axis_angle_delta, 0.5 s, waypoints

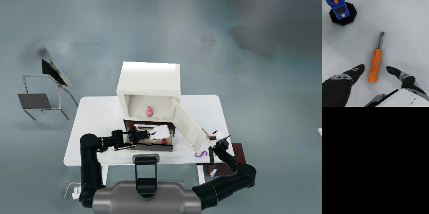R 471 -417 57, 38 35 -85, 70 -72 1, 36, tips 10 110 203, 8 172 211, -5 121 139, -23 127 137, -41 133 146. L 386 -88 174, 22 -32 -92, 21 -91 37, 25, tips 4 111 199, 6 165 204, 14 120 137, 31 123 129, 49 129 136. Camera -140 -47 1267, 57 0 -82, 2 -100 1

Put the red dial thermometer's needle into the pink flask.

right position: 0.0 0.0 0.0; rotation: -0.15 -0.50 -0.85 0.1; gripper: 3.9; thumb: 0.0 0.1 0.0; index: 0.0 -0.1 0.0
left position: 3.4 1.3 -6.6; rotation: 0.72 -0.68 -0.14 33.7; gripper: 2.4; thumb: 0.0 0.1 0.0; index: 0.0 -0.1 0.0
